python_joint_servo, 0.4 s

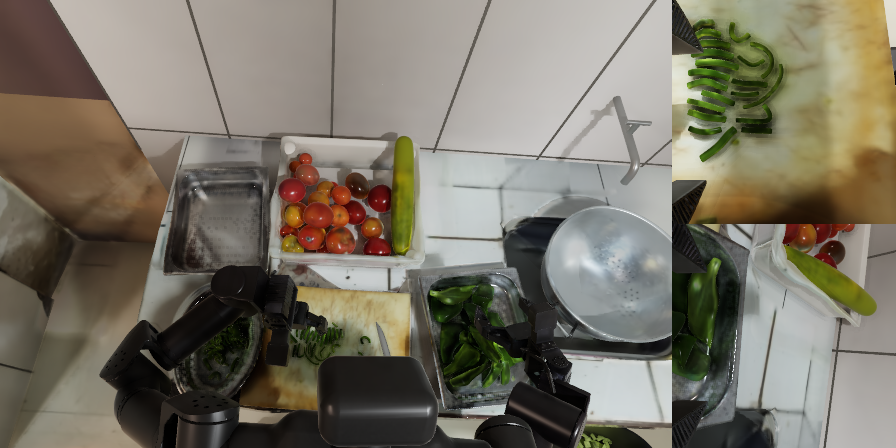R joints 20 -9 -30 -154 10 68 52, 381 -336 150, 80 21 -56, 26 -97 2, 103. L joints -30 47 -42 -117 -30 -44 -95, 301 140 41, 0 -13 -99, 4 99 -13, 103. Camera 4 47 1186, 48 2 -88, 7 -100 2
right.servo_j([0.354, -0.149, -0.515, -2.682, 0.166, 1.191, 0.913])
right.gripper.move(0.103)
left.servo_j([-0.519, 0.828, -0.738, -2.036, -0.520, -0.761, -1.651])
left.gripper.move(0.103)

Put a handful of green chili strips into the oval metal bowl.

left.servo_j([-0.594, 0.872, -0.849, -2.029, -0.546, -0.725, -1.556])
